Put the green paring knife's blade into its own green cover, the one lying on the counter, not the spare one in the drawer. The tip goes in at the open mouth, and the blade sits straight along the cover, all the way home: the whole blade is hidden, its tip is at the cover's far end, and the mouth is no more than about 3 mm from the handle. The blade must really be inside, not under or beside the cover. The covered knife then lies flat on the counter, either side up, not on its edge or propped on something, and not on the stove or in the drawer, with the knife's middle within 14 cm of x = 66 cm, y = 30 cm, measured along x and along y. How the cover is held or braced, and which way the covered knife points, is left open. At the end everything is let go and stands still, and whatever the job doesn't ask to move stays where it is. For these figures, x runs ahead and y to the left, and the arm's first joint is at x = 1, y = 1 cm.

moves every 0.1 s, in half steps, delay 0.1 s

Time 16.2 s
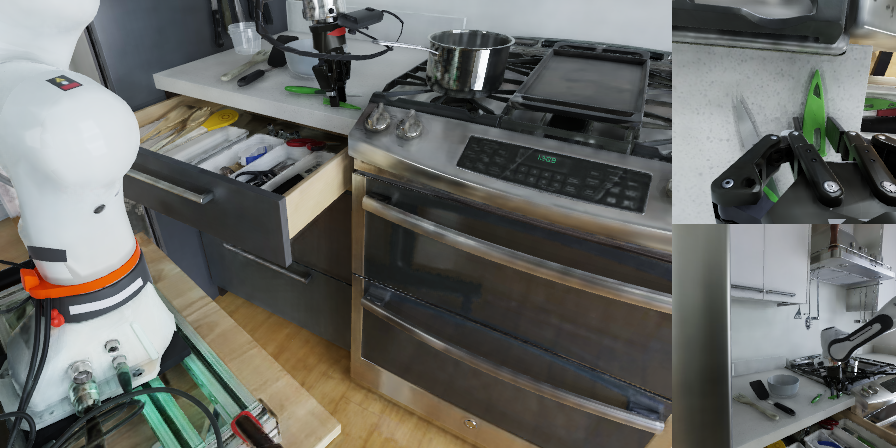C536 R498590494513599492454499411041e444478399

R500500516
R498498510
R497498503
hold
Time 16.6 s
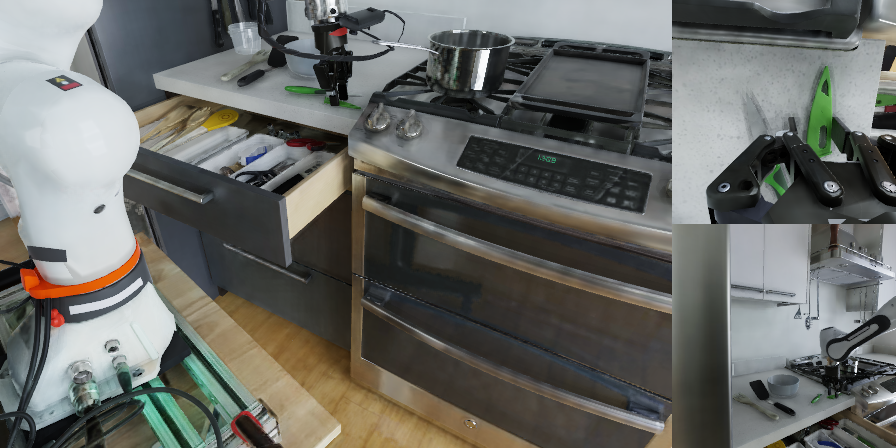C536 R499590495513599493454500411041e444479400

hold
hold
hold
hold
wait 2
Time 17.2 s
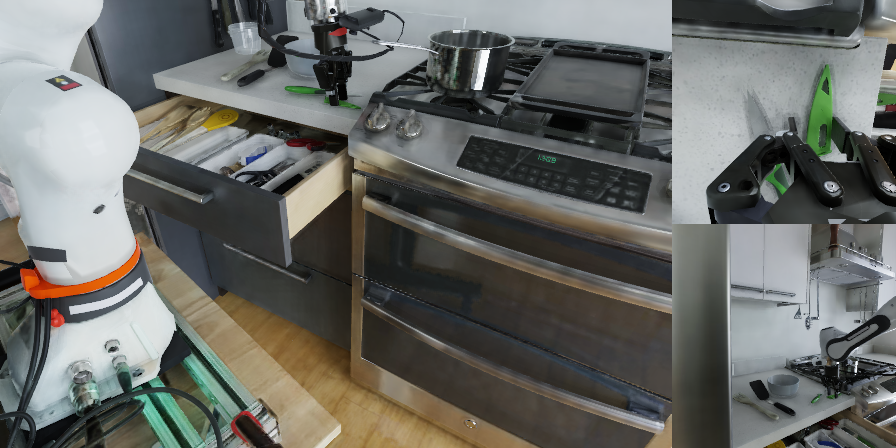C536 R498590496512599494455500411041e444479400

hold
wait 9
R498478500499500498500
R496456501499498496500
R489436512495492488500
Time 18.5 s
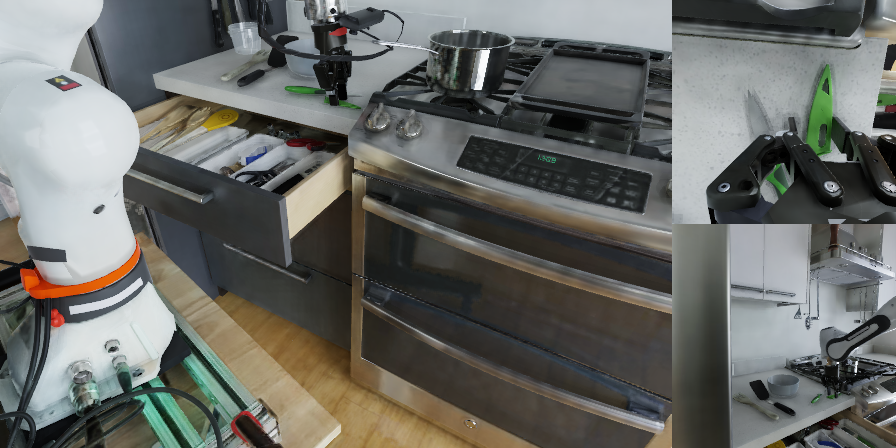C536 R498589496513599494455501411041e444478400

R483422519488486481500
R476426529485480470500
R474438539482476463500
R475458545484478457500
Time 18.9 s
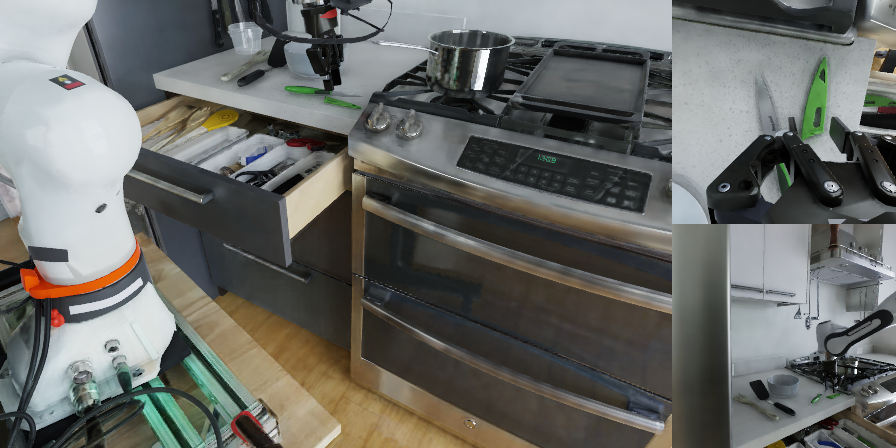C536 R493580499522597492465501406041e440477400

R476470546484480455500
R482482547487482453500
R488488549488482456500
R501492539492490465500
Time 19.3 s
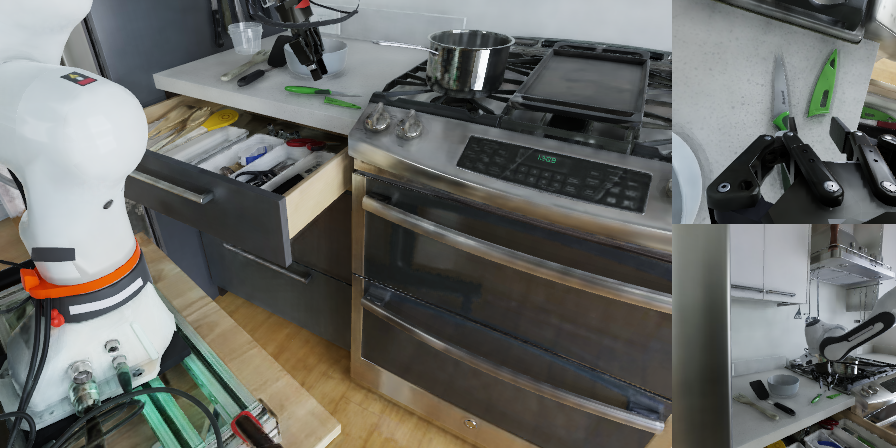C536 R486578506543590491481499402041e435477402

R506500536495494470500
R511502531496496472500
R511502531498498473500
R512500528499500477500
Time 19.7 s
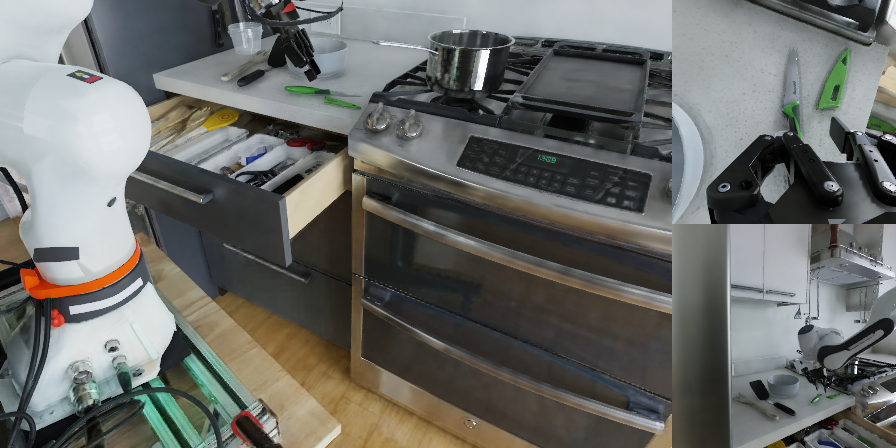C536 R484579508551586492486498401041e433479405

R513500524500502482500
R515500522502504484500
R518502521502504484500
R518506521502504484500
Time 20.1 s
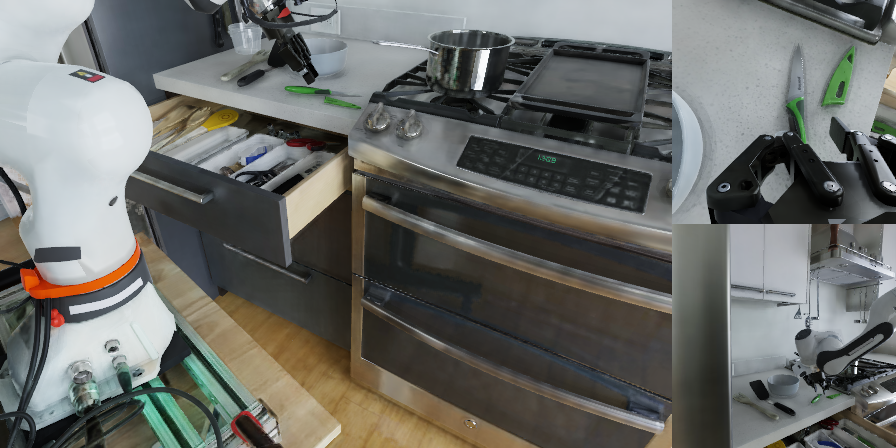C536 R484581509553585492488498401041e432480406

R515508522502504484500
R515504522503504486500
R515498522503504486500
R517492523505504487500
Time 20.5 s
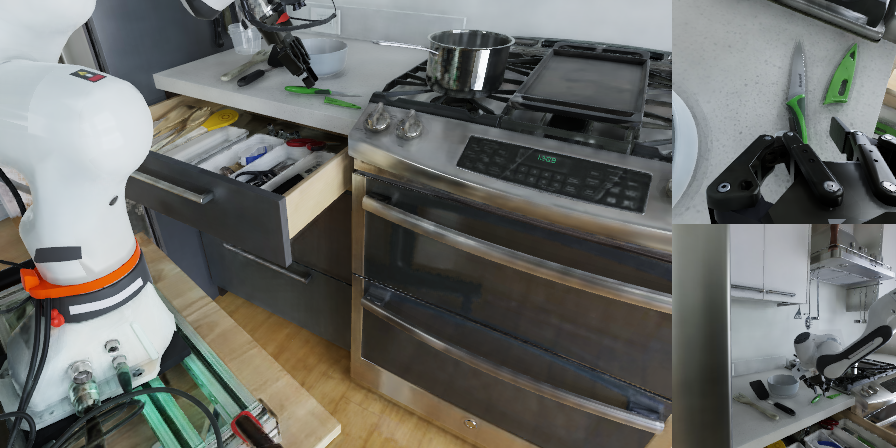C536 R483583509554584491488497401041e432481407

R517488523505504489500
R517488523505504489500
R517490523505504489500
R514492518504504491500
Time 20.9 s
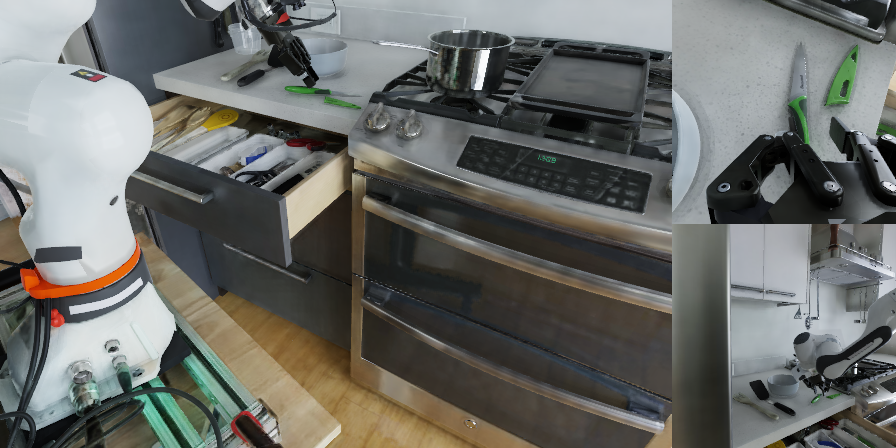C536 R484582510556582492488499401041e432481408

R509498513501504494500
R505500505
hold
R501498496
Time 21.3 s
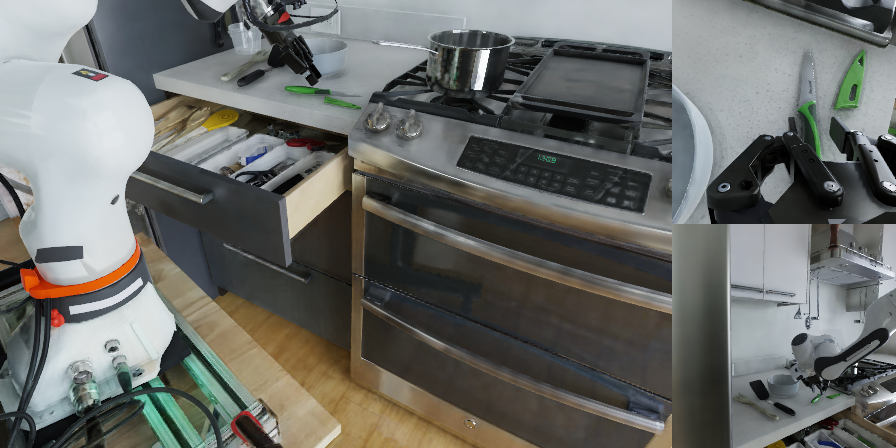C536 R485583512558581492486500401041e432482409

R499496496
R499496496
R499498496
R499498496
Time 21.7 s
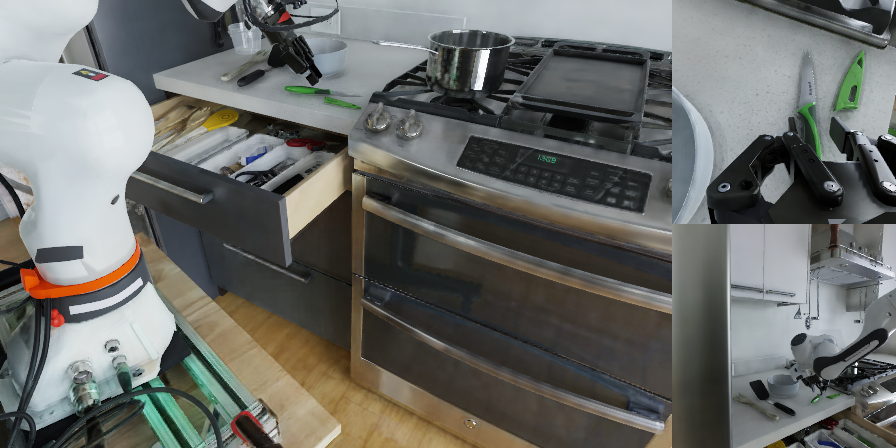C536 R486582512558581491486500401041e432483410

R497500497
R497500497
R497500497
hold
R499510496
R501518496
R503524495
R503526497
R504528499
R504528501
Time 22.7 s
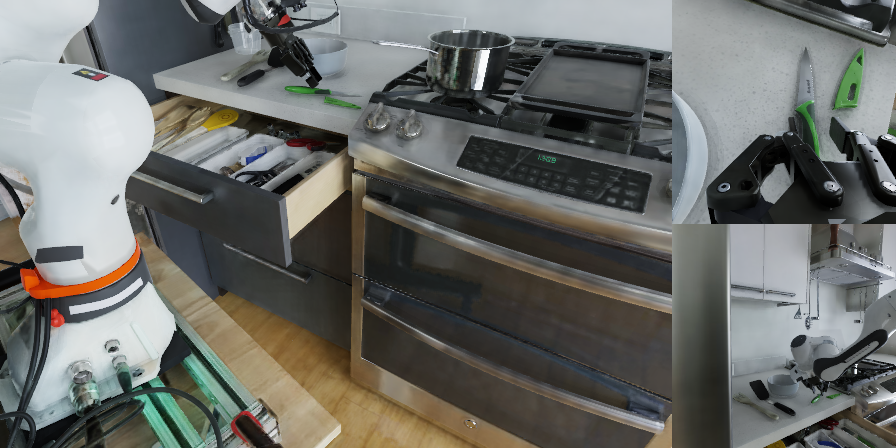C536 R485585511558581490486498401041e432483410

R504528501
R505526503
R505524503
R505518505504500499495
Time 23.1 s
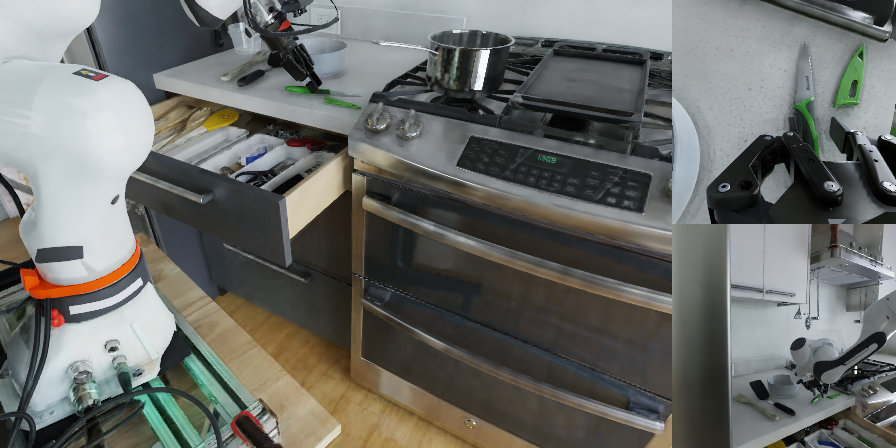C536 R485587511558581489485498401041e432484411

R504514507506498499495
R504512507
R502510507
R503510505
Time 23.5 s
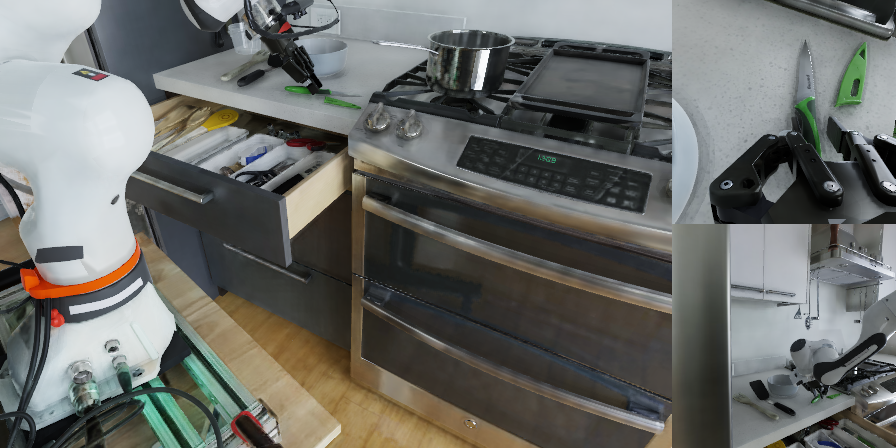C536 R486588511558581490485499401035e432484411

R503508503
R502506500
hold
hold
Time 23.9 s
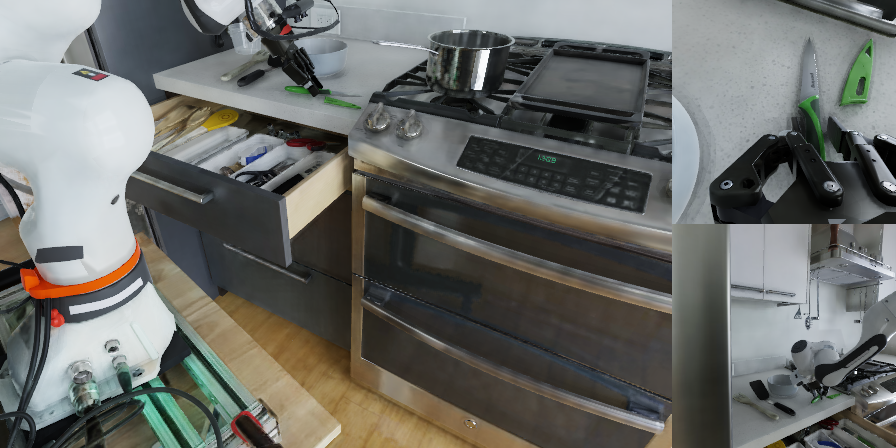C536 R486589512558581492486500401035e432484411

hold
hold
hold
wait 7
R499500498498502500465
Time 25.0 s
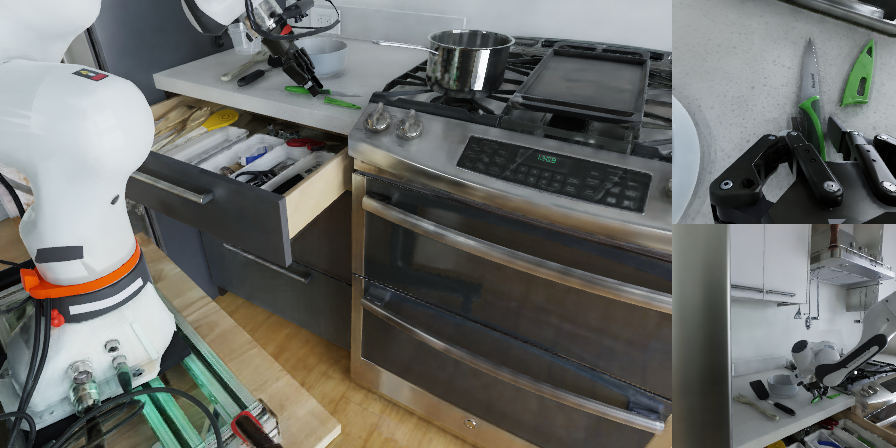C536 R486589511558581492486500401035e432484411

R498500500498502500465
R498500500498500500467
R498500500498500501477
R498500500500500502483
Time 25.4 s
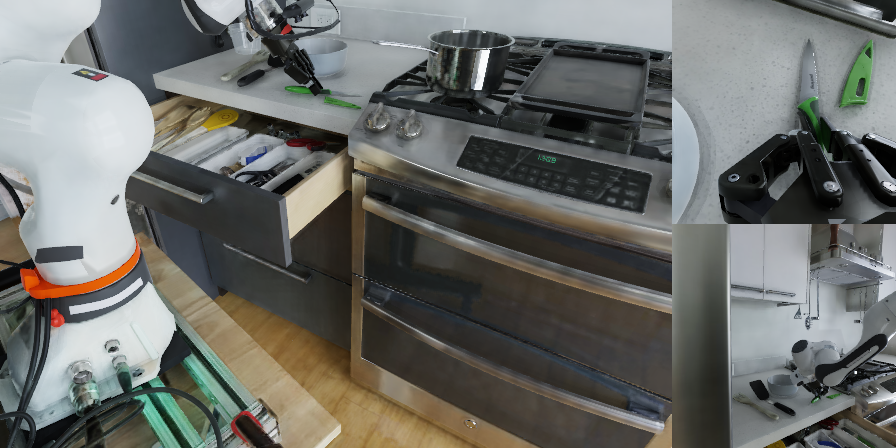C536 R486589511559581492486500401017e432484411

R498500500500500502483
R498500500500500502483
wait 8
R487484503500504500490
R474468506500508500490
R453460509500516500490
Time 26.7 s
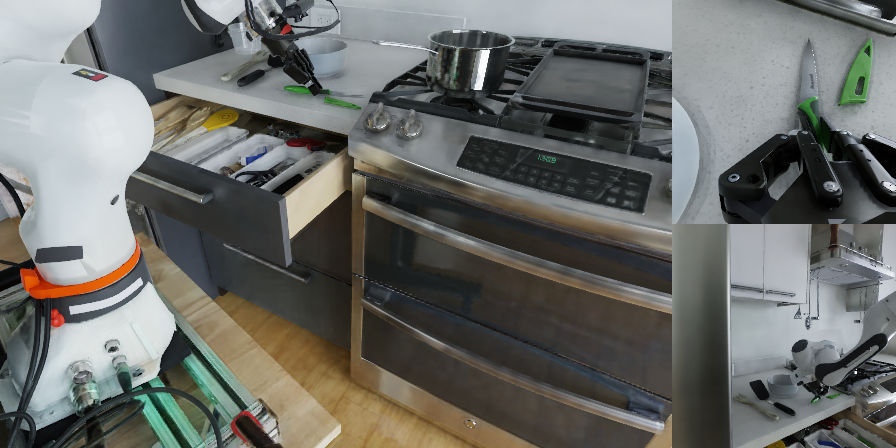C536 R485588511557582491485500401017e432484411

R435454515500522498490
R419462519501528496490
R410472521501532494490
R435486521501526494490
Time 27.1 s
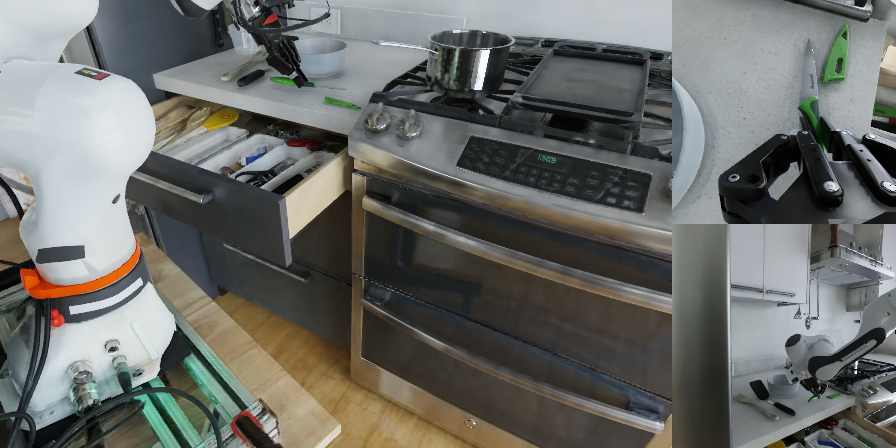C536 R473582511555582484474499403017e429484412

R445500524501526494490
R455506524503524495490
R464508522503524495490
R468514521503522495490
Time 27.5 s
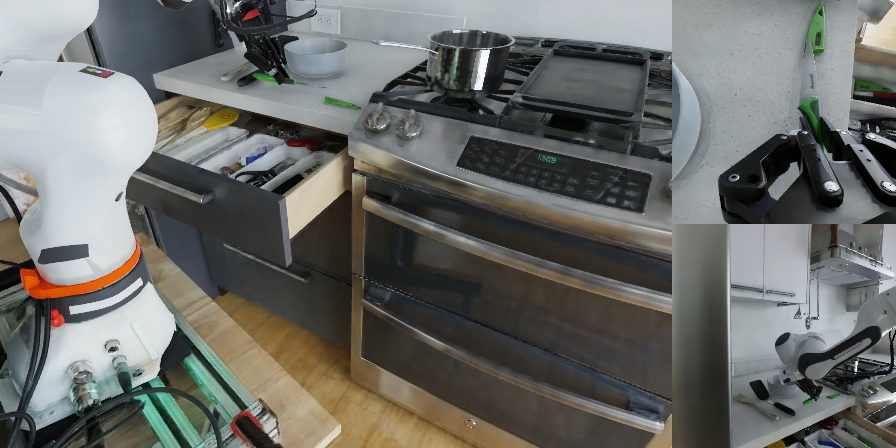C536 R464582512553582479465499406017e426487415

R475518519501520494490
R484518517501516494490
R497518514503512495490
R505516512503510495490
